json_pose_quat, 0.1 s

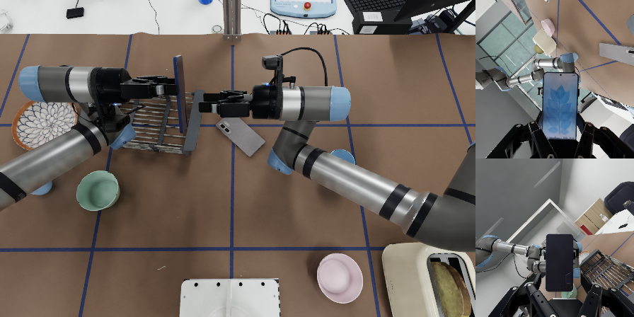R 506 57 292, 1 100 0, 71 -1 -71, 87. L 530 101 316, -1 -100 -1, 71 -1 -71, 76. Camera 188 -17 791, 35 -1 -94, -1 -100 1
{"right": {"position": [0.506, 0.057, 0.292], "rotation": [0.652, -0.654, -0.267, -0.275], "gripper": 0.087}, "left": {"position": [0.530, 0.101, 0.316], "rotation": [0.265, 0.276, 0.653, -0.653], "gripper": 0.076}}

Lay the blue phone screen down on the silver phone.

{"right": {"position": [0.505, 0.086, 0.291], "gripper": 0.088}, "left": {"gripper": 0.036}}
